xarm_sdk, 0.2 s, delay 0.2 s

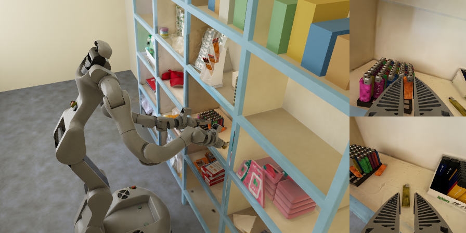R 652 -192 43, 70 35 -62, 48 -87 5, 36. L 639 11 78, 97 6 -24, 12 -96 24, 23. Base. Camera -183 -1477 1269, 30 77 -56, 93 -37 0
right.set_servo_cartesian([652.2, -191.7, 43.2, 175.1, -51.6, 32.7])
right.set_gripper_position(257)
left.set_servo_cartesian([639.3, 11.2, 78.1, 135.2, -70.0, 50.3])
left.set_gripper_position(163)
base.move(0.0, 0.0, 0.0)

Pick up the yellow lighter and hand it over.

right.set_servo_cartesian([653.6, -191.3, 38.7, 177.5, -50.9, 30.5])
right.set_gripper_position(270)
left.set_servo_cartesian([641.3, 11.6, 78.3, 134.8, -70.1, 50.7])
left.set_gripper_position(87)
base.move(-0.2, -0.2, 0.0)
